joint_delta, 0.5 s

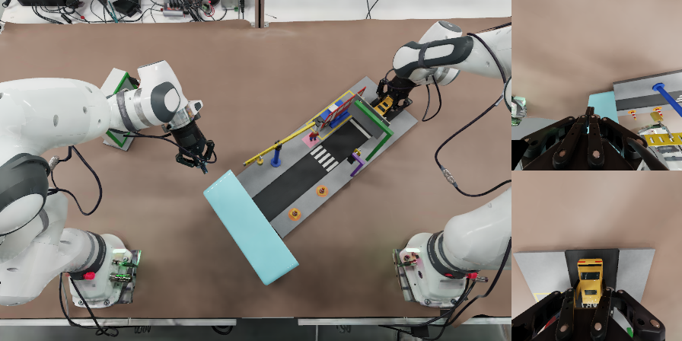R joints -6 29 8 -118 12 138 44, 541 -461 31, -16 20 -97, -77 -63 0, 43. L joints -95 11 58 -138 -47 117 -29, 255 191 135, -50 -26 -82, 43 -90 2, 0. Camera -80 21 1045, 34 1 -94, 0 -100 -1

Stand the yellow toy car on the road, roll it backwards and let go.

R492511500512501491487460 L500500500500500500500501
